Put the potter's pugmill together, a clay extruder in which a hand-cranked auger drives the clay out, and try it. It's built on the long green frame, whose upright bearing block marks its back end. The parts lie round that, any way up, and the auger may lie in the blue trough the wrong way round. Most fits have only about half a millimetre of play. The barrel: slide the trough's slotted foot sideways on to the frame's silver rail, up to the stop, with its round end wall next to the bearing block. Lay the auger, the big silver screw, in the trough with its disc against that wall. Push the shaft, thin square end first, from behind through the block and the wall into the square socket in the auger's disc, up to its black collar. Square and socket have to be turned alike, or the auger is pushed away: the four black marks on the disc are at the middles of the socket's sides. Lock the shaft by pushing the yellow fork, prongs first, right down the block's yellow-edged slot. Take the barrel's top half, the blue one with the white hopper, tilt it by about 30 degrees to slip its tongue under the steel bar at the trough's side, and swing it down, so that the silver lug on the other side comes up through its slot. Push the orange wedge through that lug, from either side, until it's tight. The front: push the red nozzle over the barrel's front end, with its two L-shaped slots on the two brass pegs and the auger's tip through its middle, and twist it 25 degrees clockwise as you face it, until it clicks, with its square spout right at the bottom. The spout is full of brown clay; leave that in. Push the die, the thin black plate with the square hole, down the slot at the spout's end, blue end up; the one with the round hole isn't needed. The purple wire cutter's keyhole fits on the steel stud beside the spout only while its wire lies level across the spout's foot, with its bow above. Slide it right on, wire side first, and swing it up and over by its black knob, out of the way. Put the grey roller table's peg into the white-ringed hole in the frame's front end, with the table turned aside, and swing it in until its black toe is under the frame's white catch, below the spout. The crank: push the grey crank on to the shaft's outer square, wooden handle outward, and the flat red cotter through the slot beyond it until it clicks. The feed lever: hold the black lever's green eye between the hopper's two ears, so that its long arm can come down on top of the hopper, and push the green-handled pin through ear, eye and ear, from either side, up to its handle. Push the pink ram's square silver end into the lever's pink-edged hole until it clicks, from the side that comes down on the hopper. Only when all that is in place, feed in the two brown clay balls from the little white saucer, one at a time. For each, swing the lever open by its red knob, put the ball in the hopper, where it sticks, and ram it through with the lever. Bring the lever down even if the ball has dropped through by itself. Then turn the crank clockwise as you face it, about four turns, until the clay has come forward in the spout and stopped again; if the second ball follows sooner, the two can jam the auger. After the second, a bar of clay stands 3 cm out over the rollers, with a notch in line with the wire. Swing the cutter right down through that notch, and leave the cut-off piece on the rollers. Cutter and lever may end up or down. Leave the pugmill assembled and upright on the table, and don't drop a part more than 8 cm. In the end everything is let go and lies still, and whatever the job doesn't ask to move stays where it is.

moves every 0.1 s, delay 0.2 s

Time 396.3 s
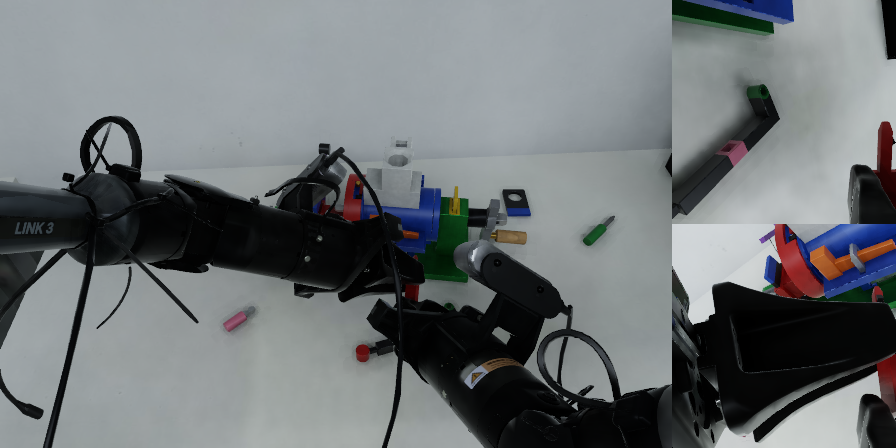C546 R510609329468548582577563493007 L513608337578559521563424483015

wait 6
L500500500500501500515
L500500500500501500515
L500500500500501500512
hold
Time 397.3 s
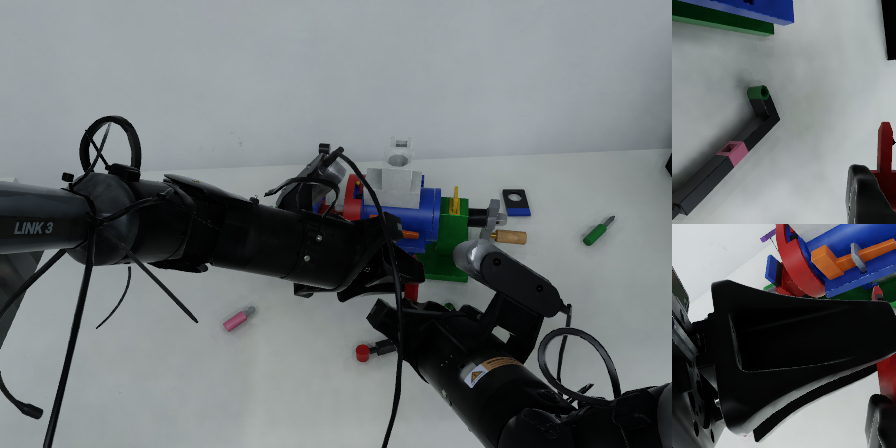C546 R510609329467548581577563493003 L513608337578559521563424483022

hold
hold
hold
L493495498
L486490497
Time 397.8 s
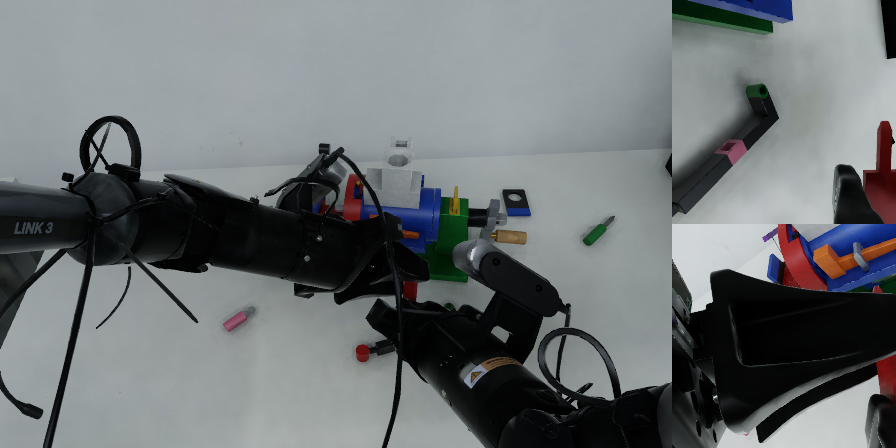C546 R510609329467548581577564494003 L513608337578559520562424483028

L481486495
L478486493500499500500
L485492493
L492498494
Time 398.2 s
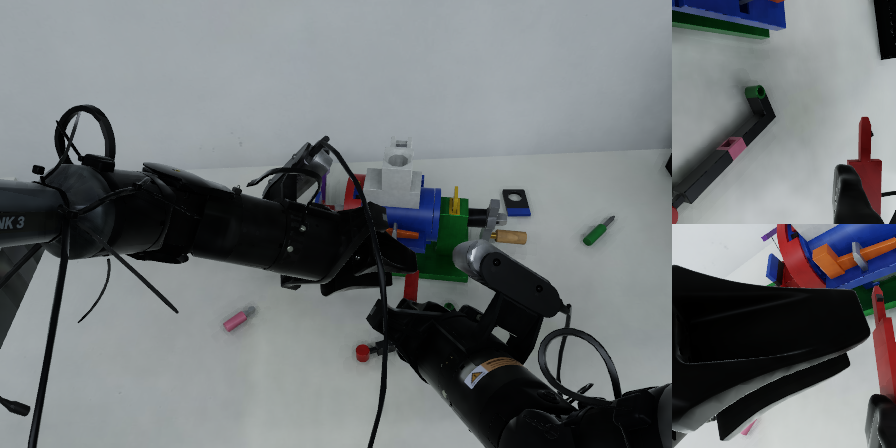C546 R510609329467548581577563494003 L509604337578559521562424482028

L497501495
L498502495
L498502496
L499502496
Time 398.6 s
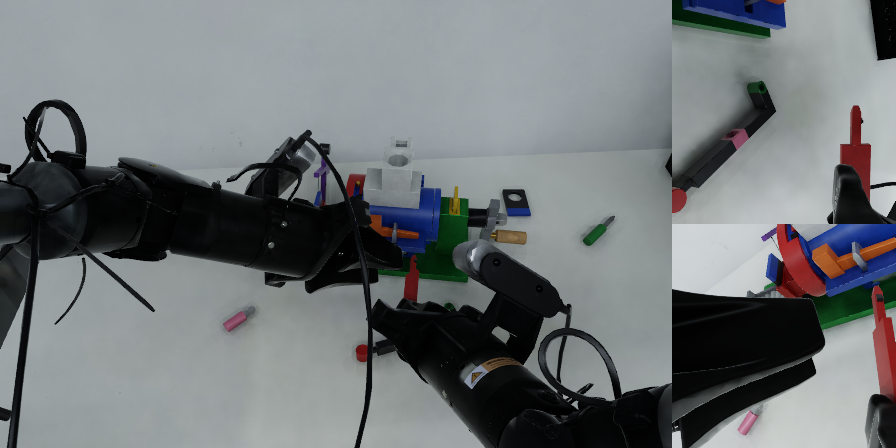C546 R510609329467548581577563493003 L507602336578559521562424482028

L499501497
L499501498
hold
hold
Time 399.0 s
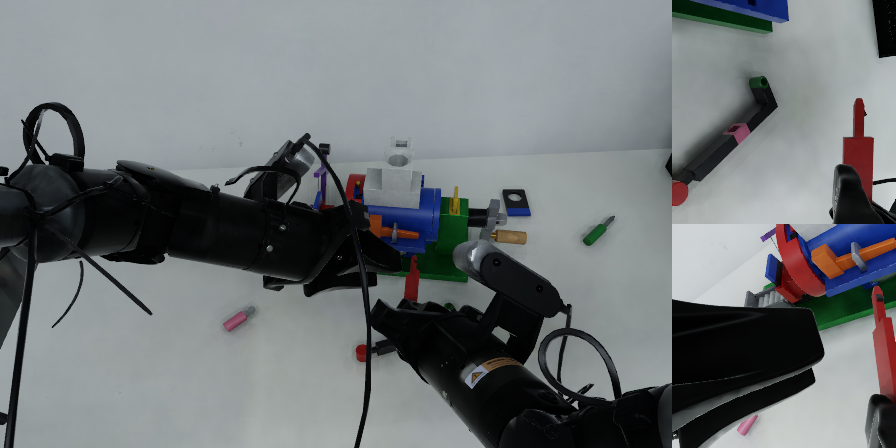C546 R510609329467548581577563493003 L506603336578559521562424483028

hold
hold
R514505506501502491498 L499492504498499499500
R528509511502503483498 L498484507497498498500
R541518519502505475498 L501479518491494497500
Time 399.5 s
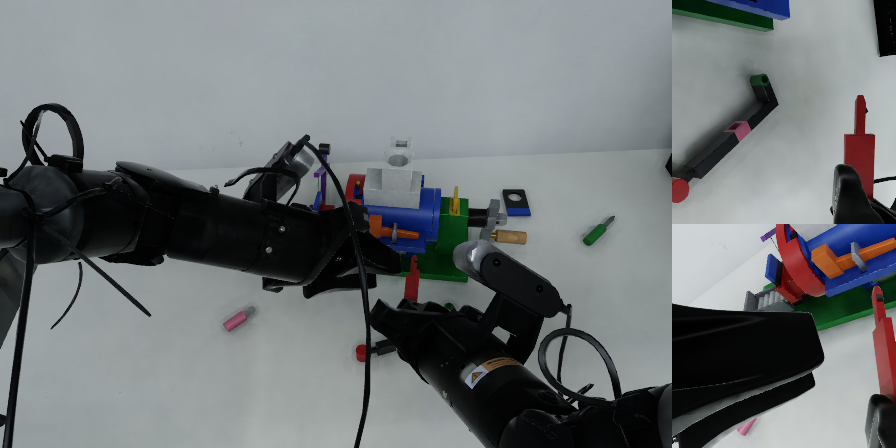C546 R510609329468548581578563494003 L506603335578559521562424483028

R548524525501506471498 L505476527486491496500
R552529524499506468498 L511480535480487495500
R555530521497506468498 L515488539476484494500
R553527520496505469498 L518494543474481493500
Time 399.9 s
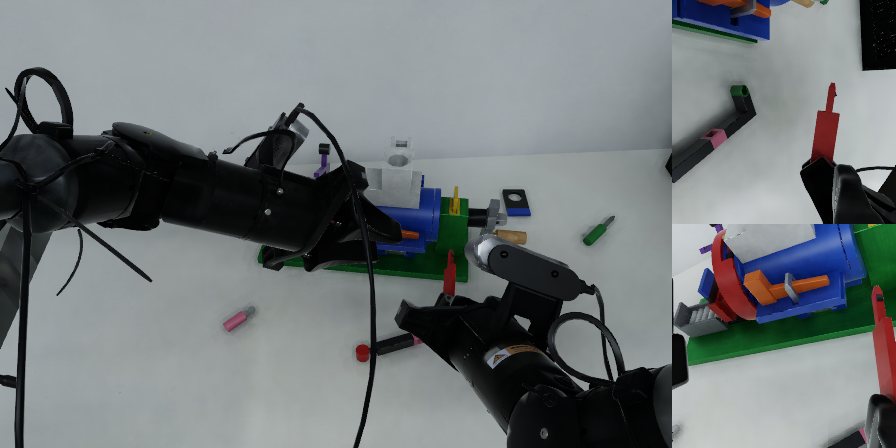C546 R522614335484554583591541491003 L507596340579558520560420495028

R551524520495504470498 L519496544473480492500
R533516521497503478498 L517497541476482492500
R515508523499501487498 L515497536479484493500
R501501521501501495498 L511498527485488496500
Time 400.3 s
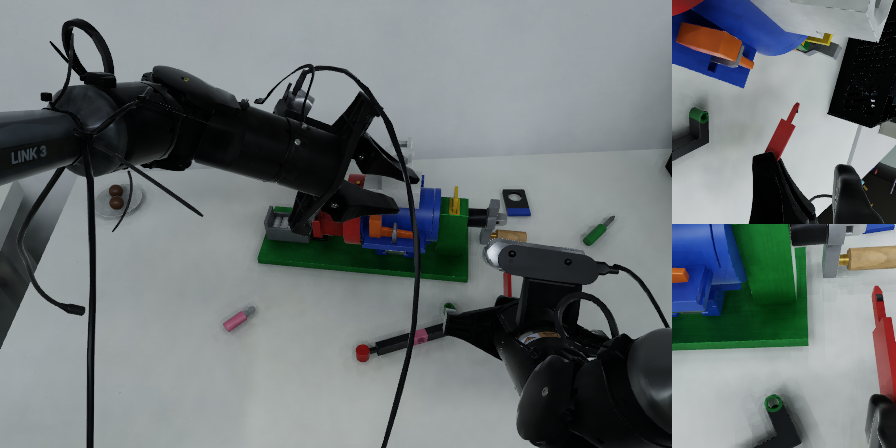C546 R539623340507560580599507485003 L512593354579558520551419529028

R496498518 L509498520490492497500
R494499515 L506499512495496499500
R494500514 L504500506
R495501512 L503501503
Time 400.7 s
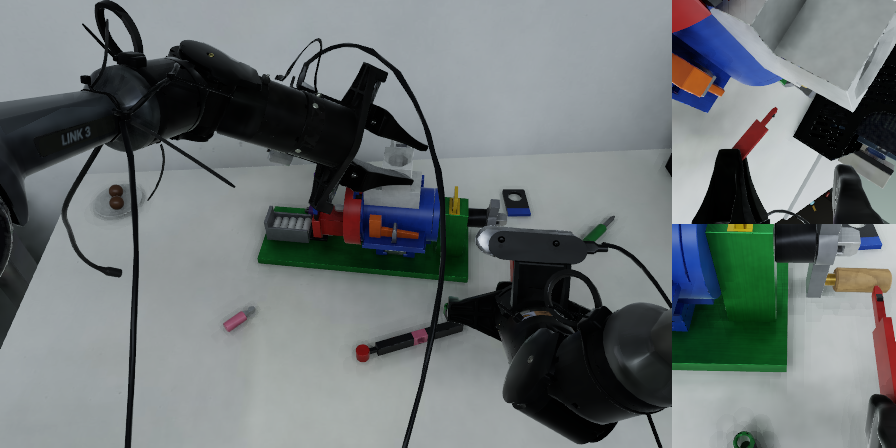C546 R540623346512559580599500485003 L515592362579557521542424549028

R495502510 L503501503
R496502506 L503500503
R497503504 L503500503
R498503503 L503500502
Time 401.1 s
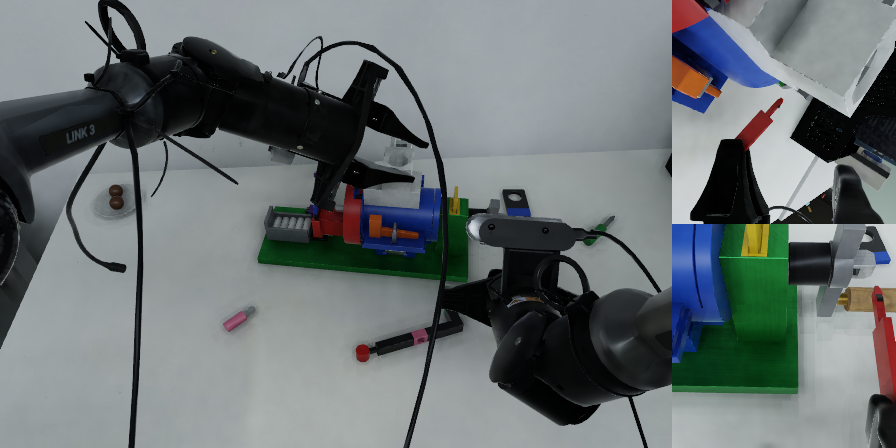C546 R539623349513558581599499485003 L516592363579557521542424550028

R498503503 L502500501
R498503503
R498503503
R499503502
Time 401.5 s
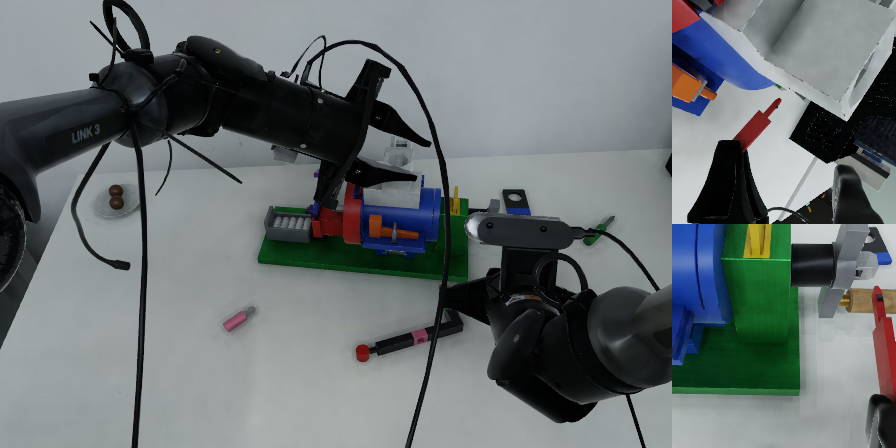C546 R539623349513558580599499485003 L516593363579557521542424550028

R500502501
hold
hold
hold
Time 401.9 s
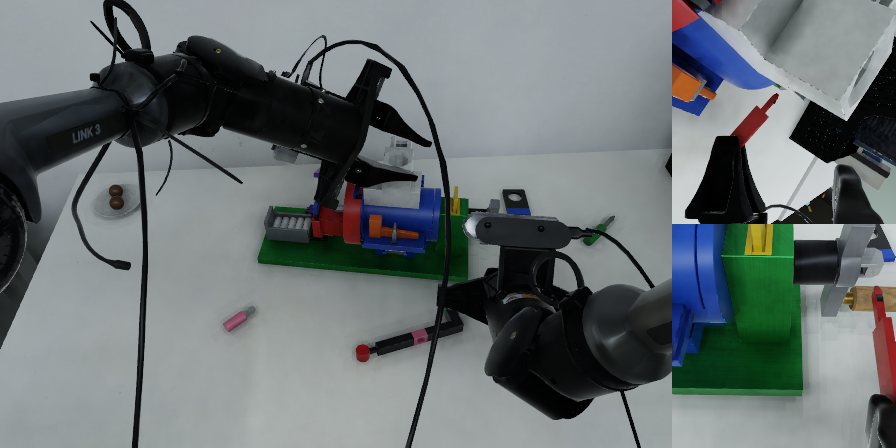C546 R539623350513559580599499484003 L516592363579557521542424550028

hold
R497499502
R494499504
R494499504
R497500501
hold
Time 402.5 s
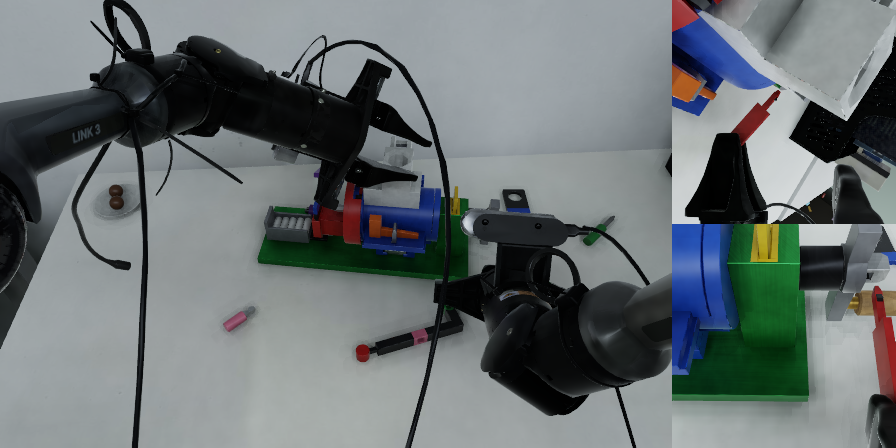C546 R538623351513558580599500484003 L516592363579557521542424550028

hold
hold
hold
hold
R500500501499499499498
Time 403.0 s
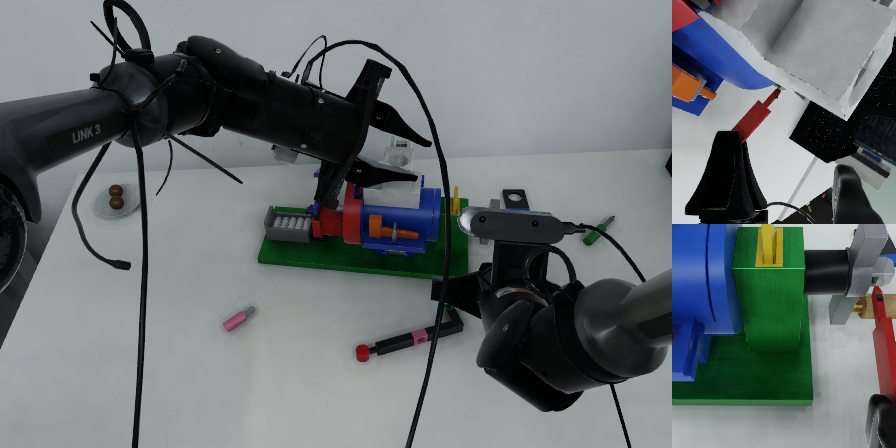C546 R538623351513558580599500484003 L516592363579557521542424550028

R501500502498499500498
R500499503
R501498505
R501497506
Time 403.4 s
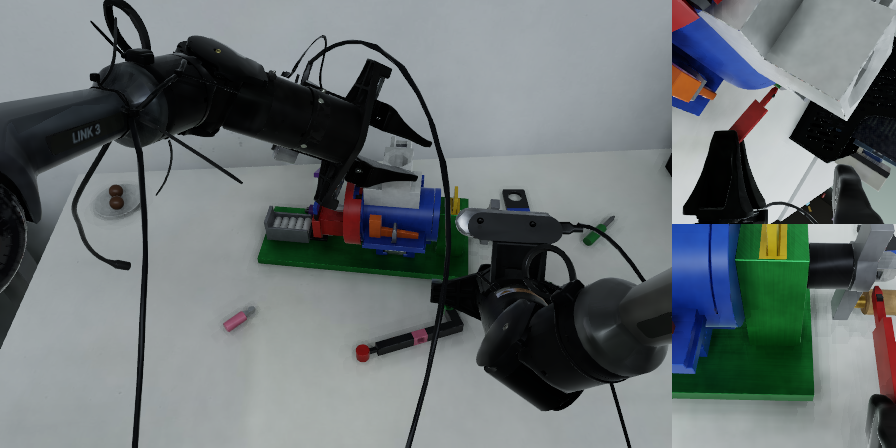C546 R537624351512560579599499485003 L516592363579557521542424550028

R502496506
R501497504
R501497503
R500498502
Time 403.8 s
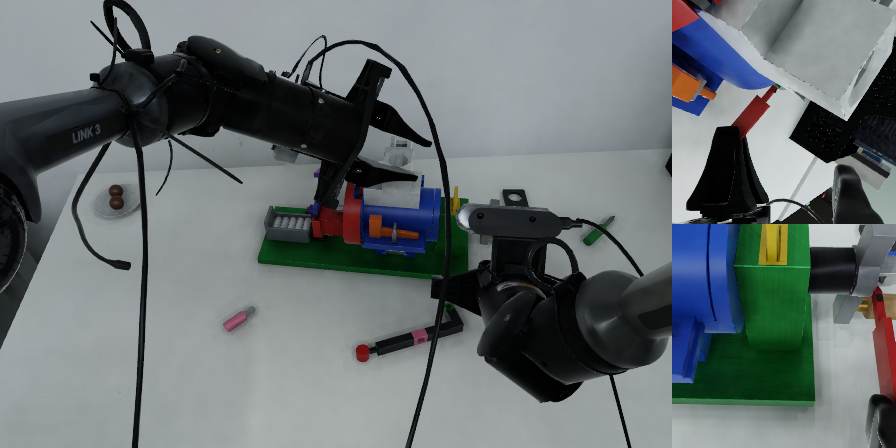C546 R538624352512560579599499485003 L516593363579557521542424550028

R501498502
R501498502
R500498502
R500498501
R500498501
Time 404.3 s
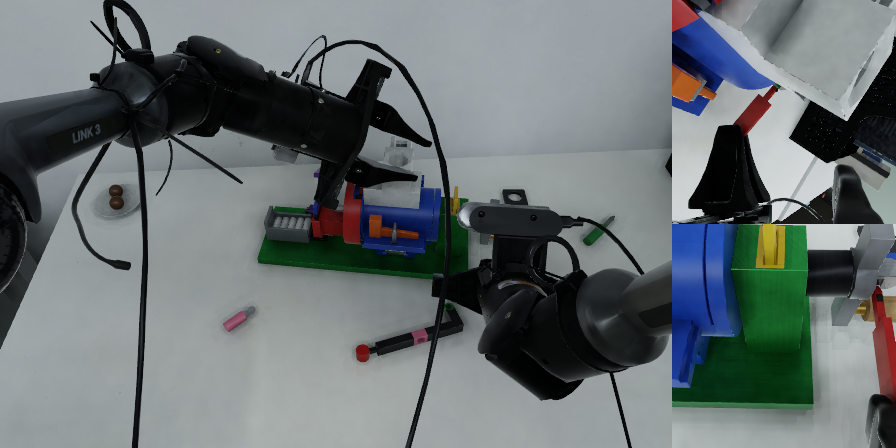C546 R538624352512560579599499485003 L516593363579557521542424550028

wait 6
R499497499
R498497497
R499497498
R500498500
R500499500
hold
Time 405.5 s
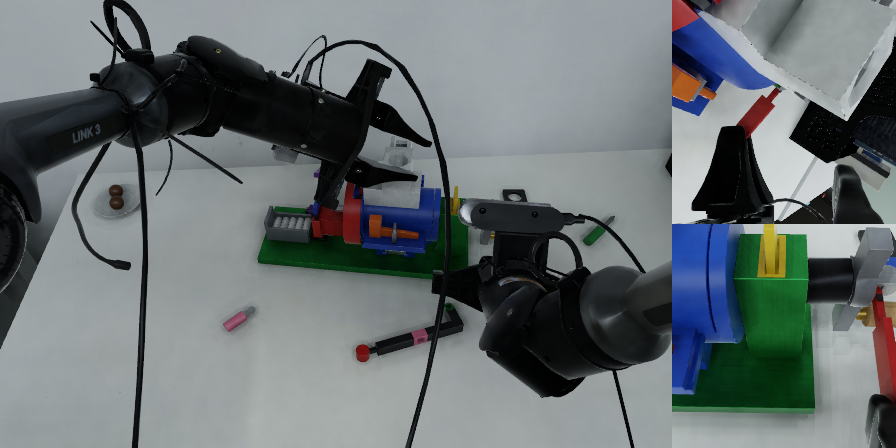C546 R538623353512560579599500485003 L516593363579557521542424550028

hold
hold
hold
R500500501
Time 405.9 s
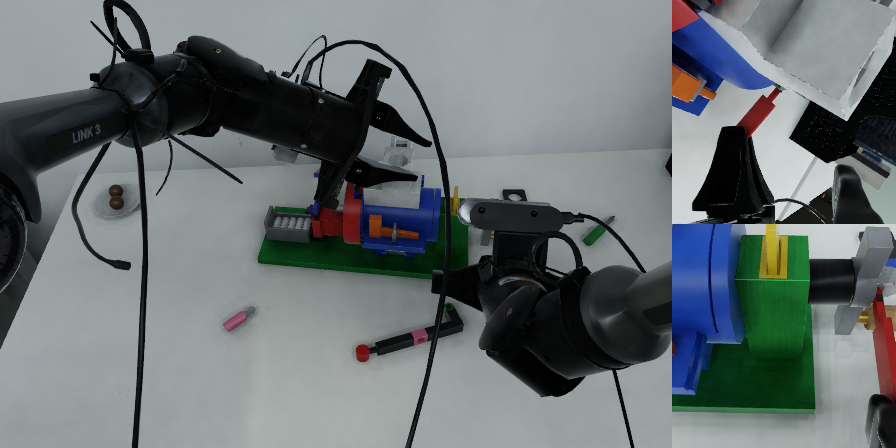C546 R538623353512560579599500485003 L516593363579557521542424550028

R500500503
R501500505
R501500506
R501500505
